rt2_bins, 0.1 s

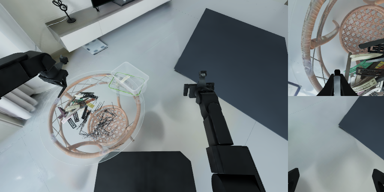R 605 -275 56, 83 -10 -54, -3 -99 14, 99. L 581 423 87, 0 0 -100, -22 -97 0, 8. Base. Camera 224 25 582, 51 -2 -86, -1 -100 2

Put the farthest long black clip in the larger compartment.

0 128 128 128 128 128 128 2 129 124 134 130 129 132 255 128 128 128
